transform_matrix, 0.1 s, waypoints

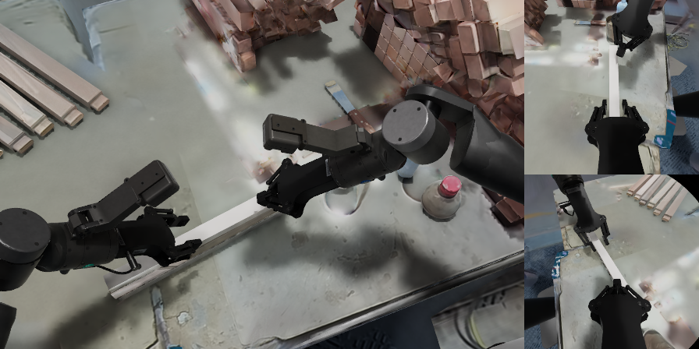R 413 -91 103, 33 67 -66, 90 -44 0, 0. L 422 32 87, 3 -72 -69, -100 -5 0, 37. Camera 125 59 766, 43 -22 -87, -46 -89 0
right matrix: 0.292 0.897 0.332 0.413 0.598 -0.442 0.669 -0.091 0.747 0.003 -0.665 0.103; gripper: 0.000
left matrix: 0.032 -0.999 0.034 0.422 -0.692 -0.047 -0.720 0.032 0.721 0.000 -0.693 0.087; gripper: 0.037

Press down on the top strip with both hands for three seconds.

right matrix: 0.301 0.892 0.336 0.416 0.590 -0.451 0.669 -0.090 0.749 -0.003 -0.663 0.101
left matrix: 0.037 -0.999 0.036 0.422 -0.684 -0.051 -0.727 0.039 0.728 0.002 -0.685 0.087; gripper: 0.000
